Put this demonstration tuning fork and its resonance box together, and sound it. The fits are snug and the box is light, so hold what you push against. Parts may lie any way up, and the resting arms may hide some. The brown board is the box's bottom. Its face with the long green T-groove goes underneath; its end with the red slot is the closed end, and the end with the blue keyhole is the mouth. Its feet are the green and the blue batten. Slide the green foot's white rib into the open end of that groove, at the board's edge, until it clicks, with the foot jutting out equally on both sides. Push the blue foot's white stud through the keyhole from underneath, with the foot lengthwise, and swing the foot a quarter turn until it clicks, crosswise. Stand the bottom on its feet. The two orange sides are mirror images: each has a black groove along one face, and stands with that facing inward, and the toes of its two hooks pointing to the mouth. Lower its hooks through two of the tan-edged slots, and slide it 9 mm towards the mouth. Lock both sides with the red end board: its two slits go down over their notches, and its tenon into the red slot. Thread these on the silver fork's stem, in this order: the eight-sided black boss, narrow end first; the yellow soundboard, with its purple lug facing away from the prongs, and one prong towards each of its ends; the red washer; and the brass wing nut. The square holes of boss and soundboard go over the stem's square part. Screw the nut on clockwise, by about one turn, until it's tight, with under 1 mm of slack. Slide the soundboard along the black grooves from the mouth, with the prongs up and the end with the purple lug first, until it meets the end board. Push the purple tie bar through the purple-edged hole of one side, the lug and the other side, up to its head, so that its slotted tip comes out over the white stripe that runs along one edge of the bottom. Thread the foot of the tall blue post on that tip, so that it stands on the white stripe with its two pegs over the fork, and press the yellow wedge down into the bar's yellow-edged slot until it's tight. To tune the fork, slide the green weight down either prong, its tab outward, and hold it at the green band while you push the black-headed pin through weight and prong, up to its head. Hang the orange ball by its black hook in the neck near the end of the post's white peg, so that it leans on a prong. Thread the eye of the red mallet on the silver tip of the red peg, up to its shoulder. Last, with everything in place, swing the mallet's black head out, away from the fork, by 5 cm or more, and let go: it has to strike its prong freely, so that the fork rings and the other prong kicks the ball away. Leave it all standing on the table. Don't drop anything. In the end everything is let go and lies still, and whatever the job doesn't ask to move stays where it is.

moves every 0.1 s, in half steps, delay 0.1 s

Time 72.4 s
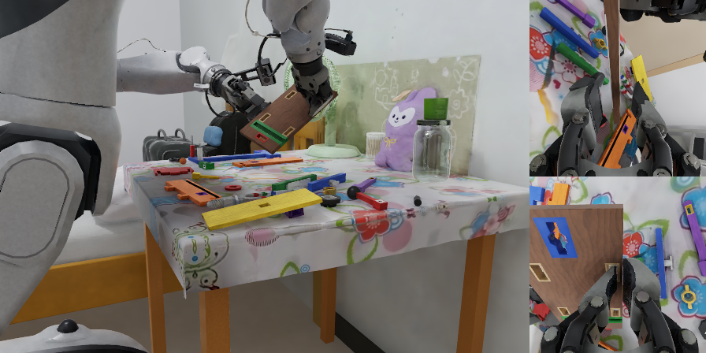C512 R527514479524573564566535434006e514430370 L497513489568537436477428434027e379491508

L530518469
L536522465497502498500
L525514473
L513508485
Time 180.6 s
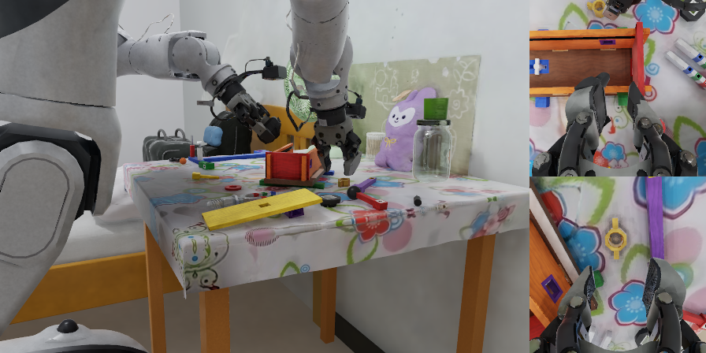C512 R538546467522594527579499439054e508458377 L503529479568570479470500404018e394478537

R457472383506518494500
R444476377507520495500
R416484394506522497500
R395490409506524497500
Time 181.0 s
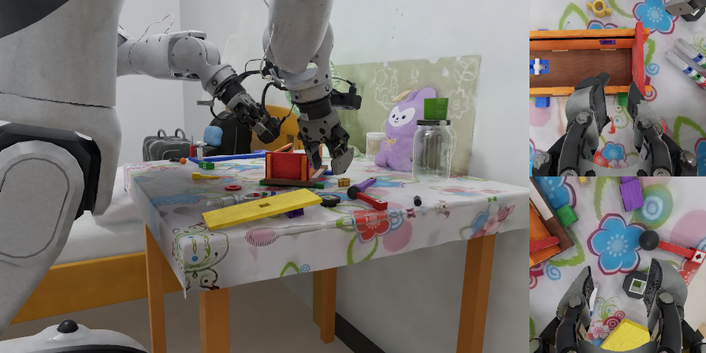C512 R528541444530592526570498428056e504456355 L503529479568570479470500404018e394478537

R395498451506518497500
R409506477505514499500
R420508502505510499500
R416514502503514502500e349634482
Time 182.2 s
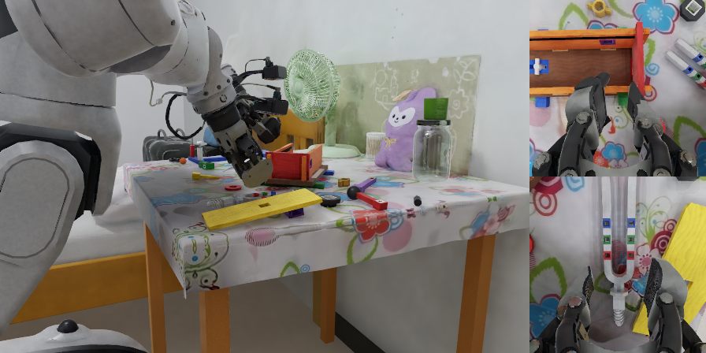C512 R494544435539589524552500415056e464484342 L503529479568570479470500404018e394478537

R503496506
R503496506
R504496505
R504496505
R504496505
R502496504
R502496504
R502496504
R502496504
R509510508
R516526512
R523542513
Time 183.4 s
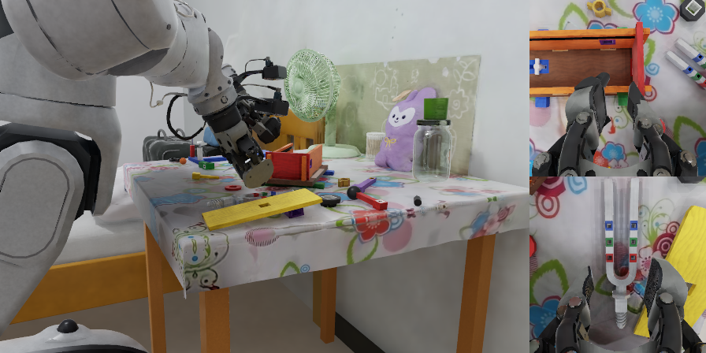C512 R495545437539589524553500415056e462485343 L503529479568570479470500404018e394478537

R523548513e458526524
R516534509e451524520
R503520502
R501508503500502500472
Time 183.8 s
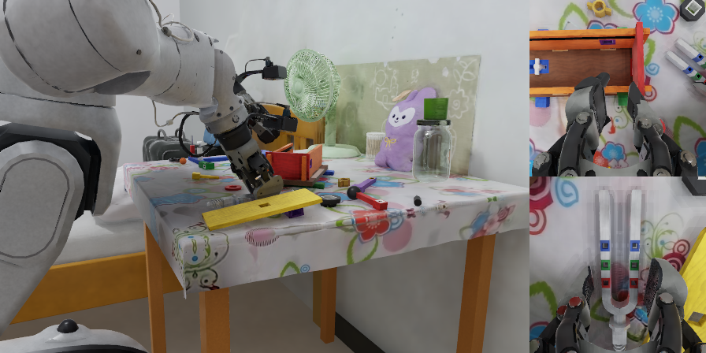C512 R498552439539589524553500415056e456489347 L503529479568570479470500404018e394478537

R502504501500500500472e470510508
R499502502500500500482e471508506
R497502498502502501490
R498502499502500501490
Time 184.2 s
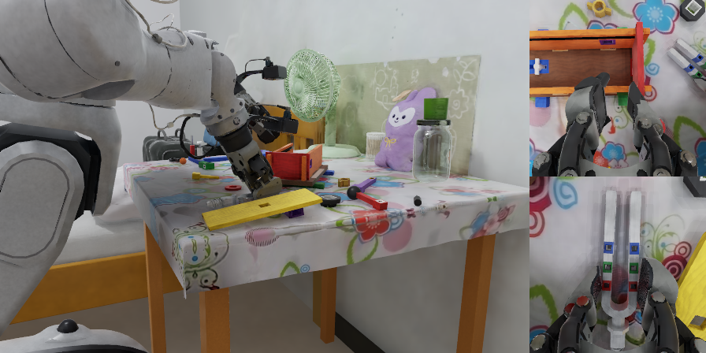C512 R499553439540588524552500415039e453490348 L503529479568570479470500404018e394478537

R498502499499500502490
hold
hold
hold
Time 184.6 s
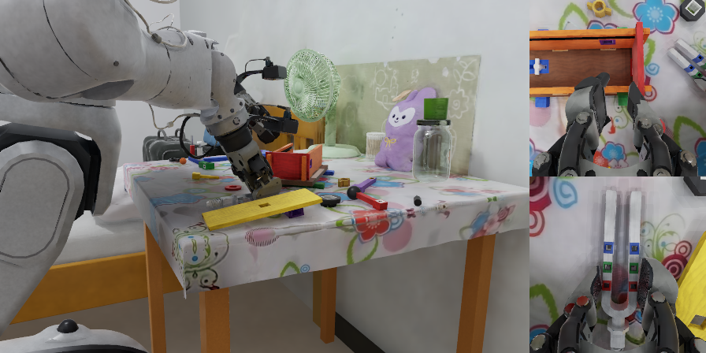C512 R499553439540589524552500415039e452490348 L503529479568570479470500404018e394478537

hold
R498488499 L496500511
R498474499 L489500524
R500456504502492497490 L481500540
R498446508502484497490e496496491 L476500549
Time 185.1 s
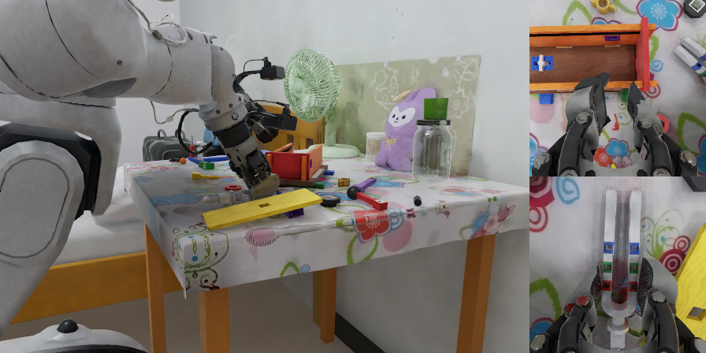C512 R498550439538589524553500415039e453490347 L501529482568570479470500405018e392476538

R486464513500464496490e504490481 L483500537
R475486520500450496490 L492500518
R463498520499430495490
R460494525499416495490
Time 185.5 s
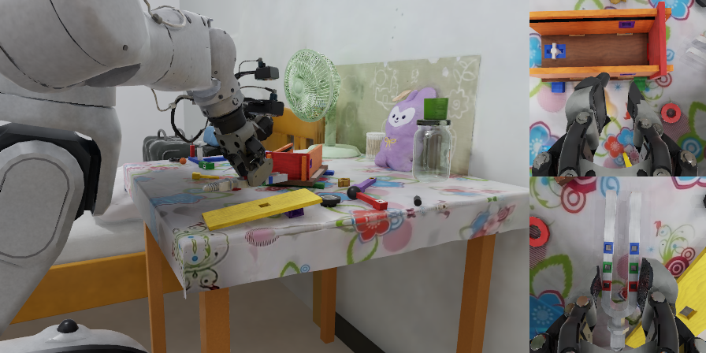C512 R493545443531588535577499436039e456487344 L498529488568570479470500404018e388473542

R459496523499412495490
R462494526500414493490e577466494
R460496525500414496490e580472509
R462496526499412497490
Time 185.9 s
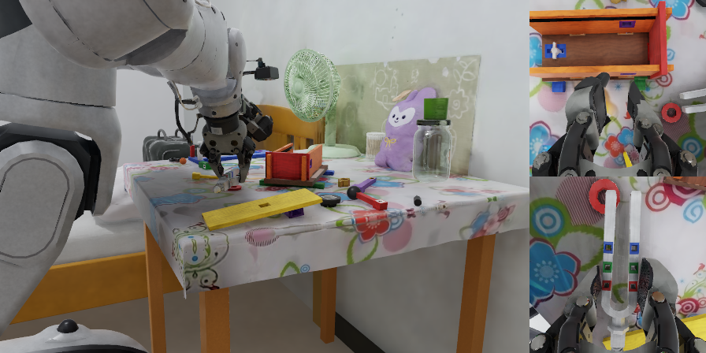C512 R481545449505588547600497495039e468481341 L498529488568570479470500404018e388473542

R468496528498418499490
R466494531500422500490
R472498528502440501490
R479504525501456503490e545494547
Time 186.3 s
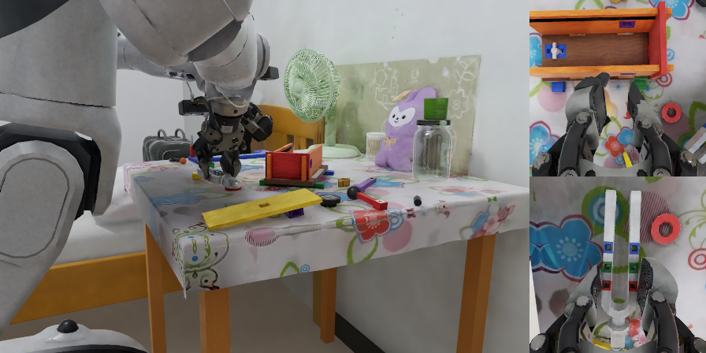C512 R472545453478589540585498552039e479480349 L498529488568570479470500404018e388473542

R488522516501476503490e532494532
R498538511503488499490
R499536502
R496524502
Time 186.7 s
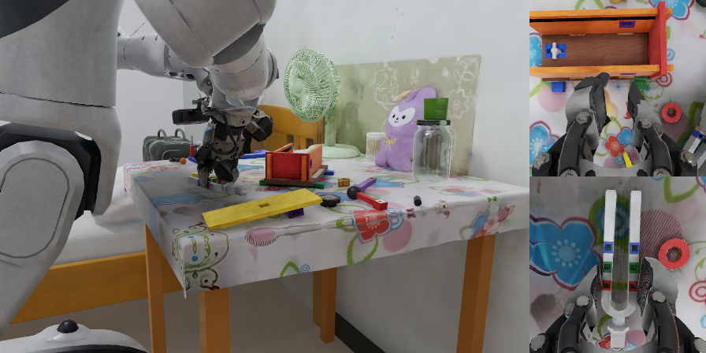C512 R470550455471588536575498566039e484480354 L498529488568570479470500404018e388473542

R496512502e513492505
R495506501e518488506
hold
hold
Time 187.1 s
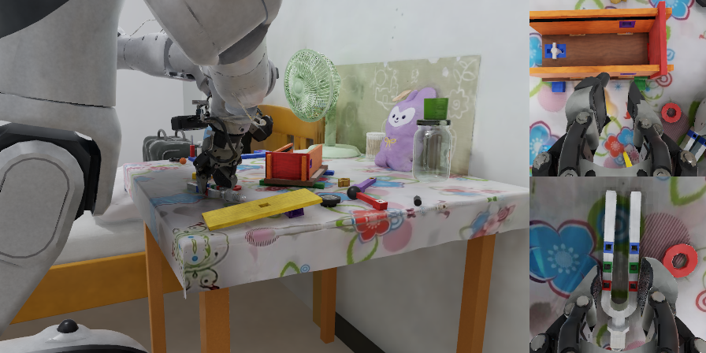C512 R469553456470588537575498566039e485479355 L498529488568570479470500404018e388473542

hold
hold
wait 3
R501502498498500499514 L500500500500500500538
R501502498498500499511 L500500500500500500538
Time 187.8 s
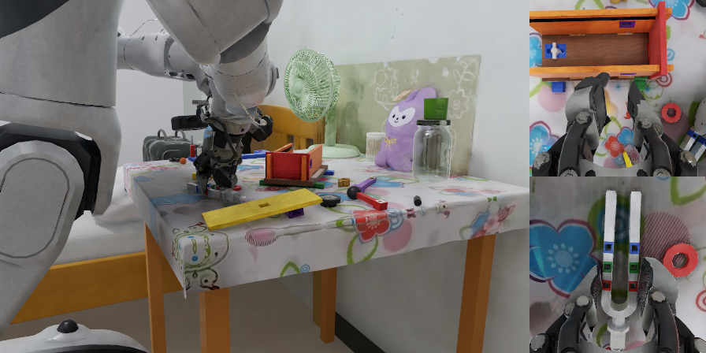C512 R469553456470588537575498566041e486479355 L498529488568570479470500404024e388473542

R500498500500500500506 L500500500500500500525
R500494504 L500500500500500500507
R507472495
R515452486502502501500e526466478
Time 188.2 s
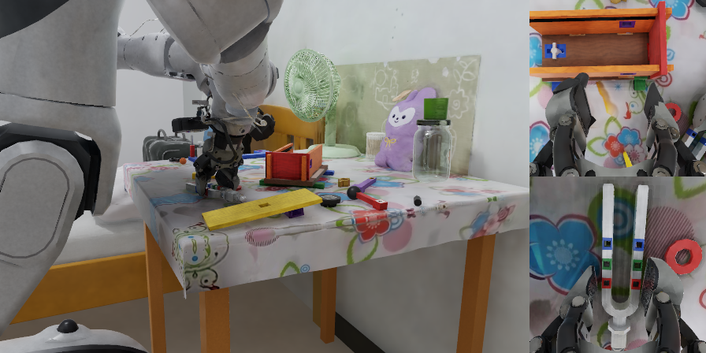C512 R470553455470588536575499566049e486478354 L498529488568570479470500404055e388473542

R535448476503512502500e526454459
R549454468505520503500
R569458452509534505500 L492504491500504500500
R585458441510544506500 L484510479500510500500
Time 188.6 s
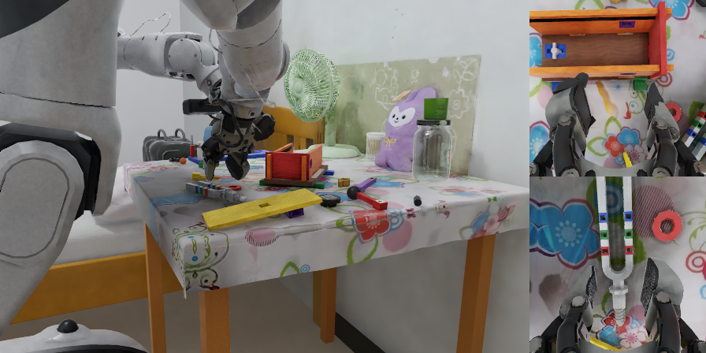C512 R477544449472586542582500557049e489470346 L498529488568570479470500405056e388473542

R596462426509546501500 L463522456500524500500
R600460424507546495500 L448530438500534500500
R579466435503534495500 L429542420502542504500
R560472449501524494500 L419548405504548505500
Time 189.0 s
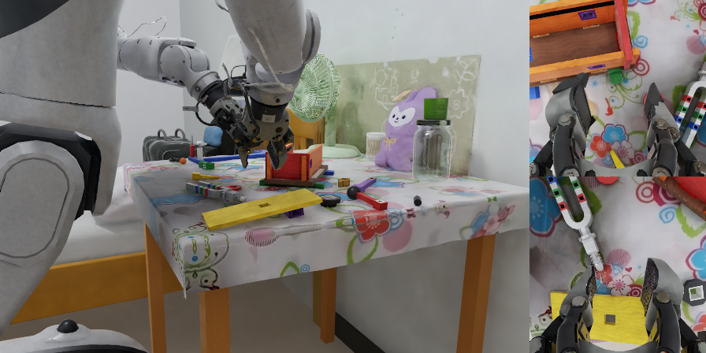C512 R496536436487583554596497527049e485457330 L490533477563570466452500412056e386472542

R533482475503512495500 L421548406506546506500
R514490487501504498500 L427542414506540506500e504522477
R501494498 L447530435504530505500e501522478
R498496503 L461524452504520505500
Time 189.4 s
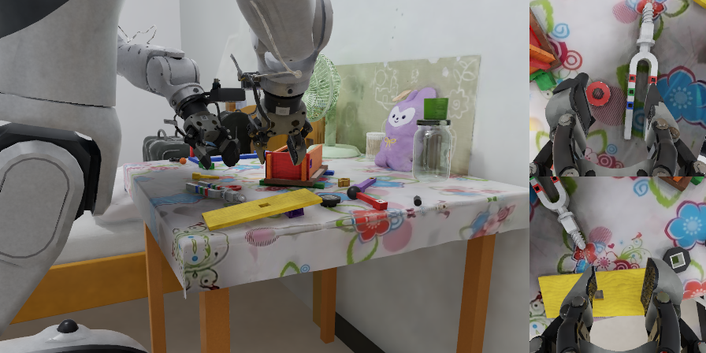C512 R503533431494583555598494519049e483450326 L476541461549573452429502430056e387474540

R497496505 L482514478503510502500
R497496505 L492506491
R497496505
R497496505
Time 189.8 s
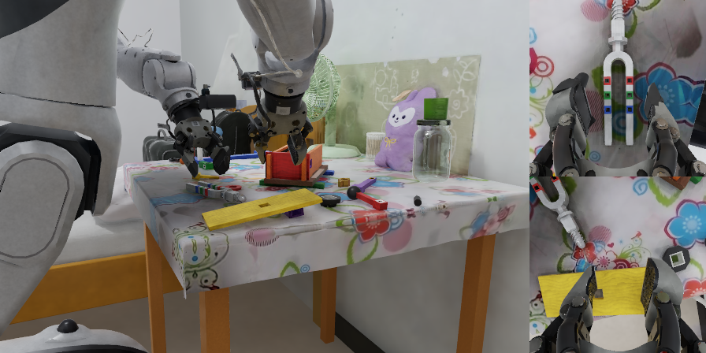C512 R503533430494583555598494519049e483450326 L471544454542575449423501437056e387476538

R497496505
R497498505
R498498503
R498498503
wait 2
L509512492
L516524484
L519534474498500499500
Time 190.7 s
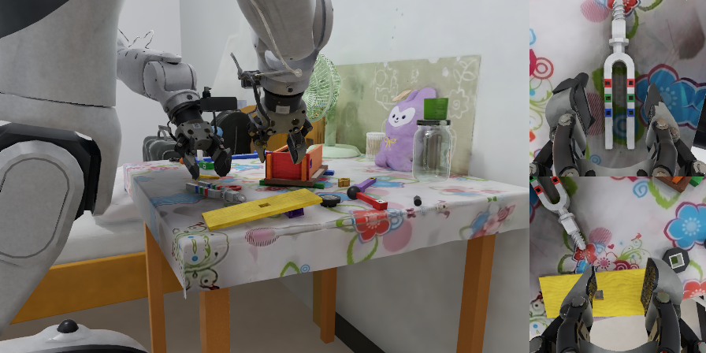C512 R503533431494583556598494519049e483450326 L472545454543575449423501437056e388477537

L521538471
L514528480
L509514489
L505506496498500499472
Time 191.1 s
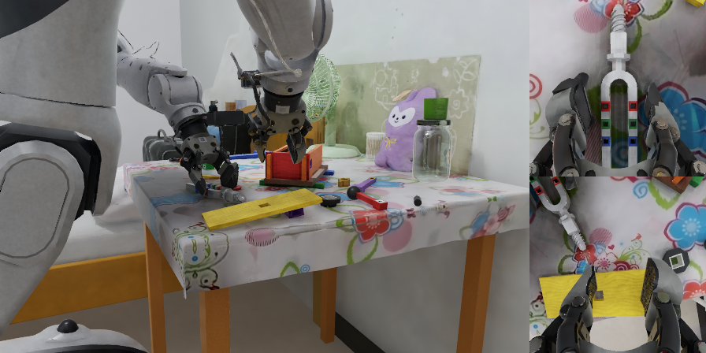C512 R503533431494583556598494519049e483450326 L476551449543574449423501436056e392481532

L501502498498500499472
L497502501499500502483
L497502501499500502490
L497502501500500500490
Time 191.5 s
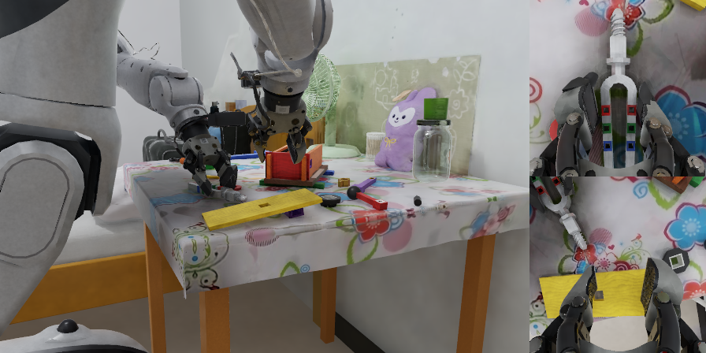C512 R503533431494583556598494519049e483450326 L476552449544573448423501436039e392481532

L497502501502500501490
hold
hold
hold
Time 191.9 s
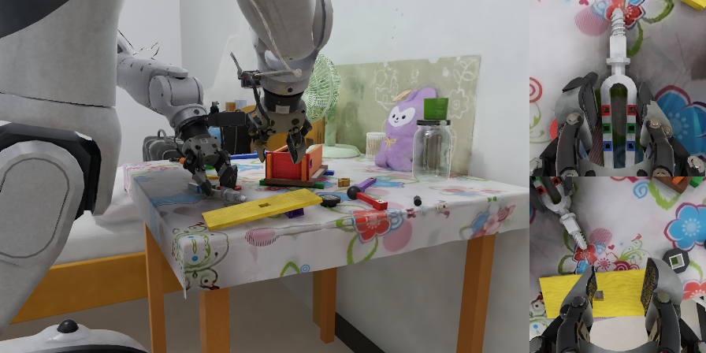C512 R503533431494583556598494519049e483450326 L476552449544574448423501436039e392481532

hold
R506504501501506494511 L497488501
R512508503503510490511 L499474502
R521514500506524485507 L503456499
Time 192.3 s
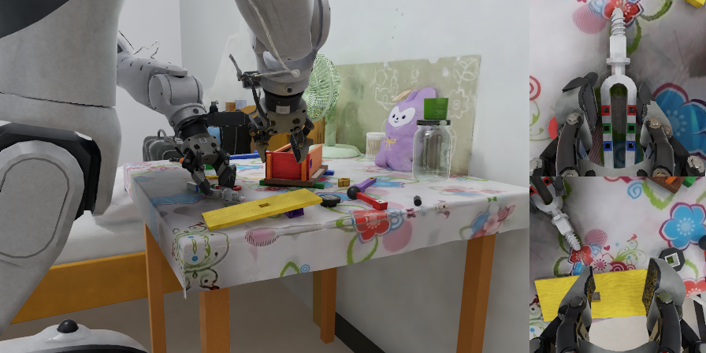C512 R504533432498582557598491516055e483451326 L475551449542575449423501437039e392481532

R533520498508540482500 L507446500
R532528500508560491500 L507462500
R537532503510576499500 L507482500
R530530508507580511500 L504494500
